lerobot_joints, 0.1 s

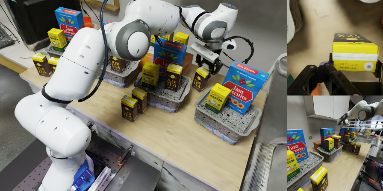R joints -3 49 -30 -66 22 106 -9, 691 -263 103, -6 3 -100, 37 93 1, 62. Camera -161 -398 790, 59 34 -73, 52 -85 2
{"j1.pos": -2.6, "j2.pos": 49.4, "j3.pos": -29.6, "j4.pos": -66.0, "j5.pos": 22.0, "j6.pos": 105.7, "j7.pos": -9.3, "grip.pos": 70}

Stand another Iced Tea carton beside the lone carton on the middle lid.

{"j1.pos": -2.7, "j2.pos": 47.2, "j3.pos": -30.2, "j4.pos": -64.2, "j5.pos": 21.0, "j6.pos": 101.8, "j7.pos": -9.1, "grip.pos": 25}
